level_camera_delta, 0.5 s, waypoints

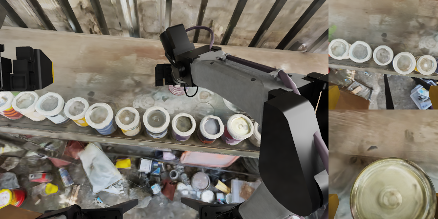R 58 511 347, 0 88 48, 100 -1 3, 94. L -255 272 187, 1 89 45, 100 -2 3, 94. Camera 584, 2 91 41, 100 -2 0

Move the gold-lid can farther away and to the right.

R506525506498499500500 L500500500
